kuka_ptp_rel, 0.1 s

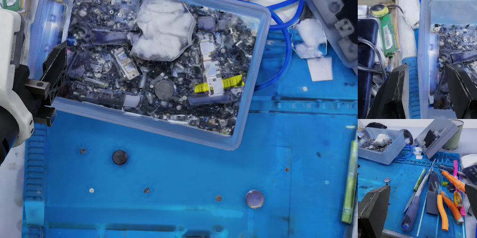R joints 43 -7 -21 -36 22 4 40, 168 -209 134, 92 27 -28, 26 -96 -4, 80. L joints -52 37 -31 26 -57 45 15, 422 143 60, 69 -14 -71, -18 -98 2, 37. Camera 352 4 497, 1 2 -100, 3 -100 -2

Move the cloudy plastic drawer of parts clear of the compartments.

L: PTP_REL {A1 -0.05, A2 -0.55, A3 -0.38, A4 1.27, A5 0.63, A6 -0.96, A7 -0.62}
L: GRIP(35.8)
